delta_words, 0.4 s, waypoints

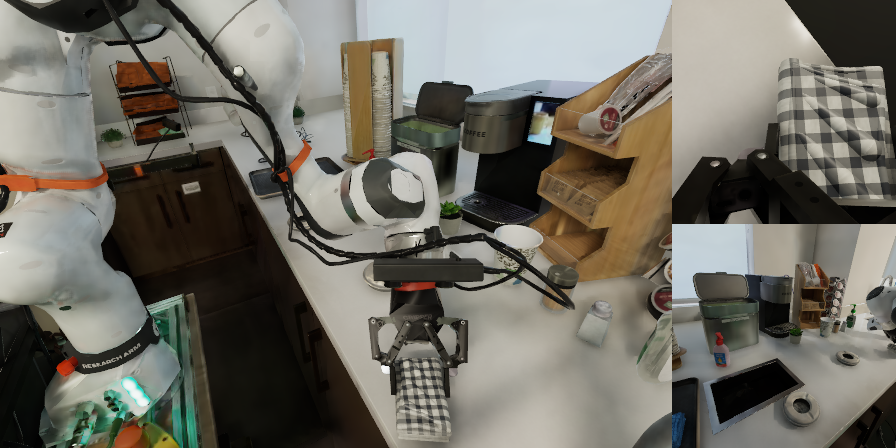R 79 436 282, -7 71 -70, -99 2 11, 67. Camera 484, -4 49 87, 100 9 0

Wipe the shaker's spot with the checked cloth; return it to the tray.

R left 30 up 43 away 68 cw 11 tipleft 1 close 40
